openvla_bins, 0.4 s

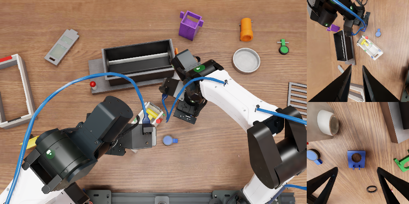R 112 10 887, -2 30 96, 37 -88 28, 89. L -71 46 666, 26 -20 95, 2 98 21, 24. Camera 895, 1 -31 -95

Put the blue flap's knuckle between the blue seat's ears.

125 163 101 130 89 109 245 128 128 128 128 128 128 67
